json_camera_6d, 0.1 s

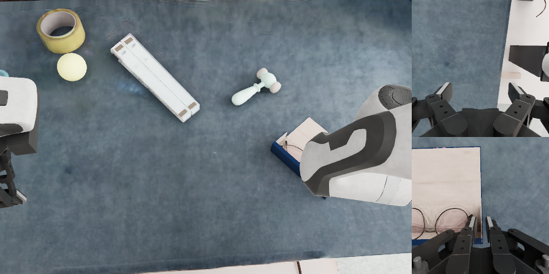R 292 102 881, 0 48 88, 67 65 -36, 15. L -284 54 611, 2 48 88, 15 86 -48, 81. Camera 865, 0 -48 -88
{"right": {"position": [0.292, 0.102, 0.881], "rotation": [0.739, -0.590, 0.325, 0.674, 0.646, -0.358], "gripper": 0.015}, "left": {"position": [-0.284, 0.054, 0.611], "rotation": [0.989, -0.138, 0.059, 0.149, 0.865, -0.479], "gripper": 0.081}}

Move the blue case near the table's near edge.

{"right": {"position": [0.292, 0.102, 0.878], "rotation": [0.740, -0.589, 0.325, 0.673, 0.647, -0.358], "gripper": 0.000}, "left": {"position": [-0.264, 0.049, 0.639], "rotation": [0.971, -0.196, 0.141, 0.240, 0.831, -0.502], "gripper": 0.060}}
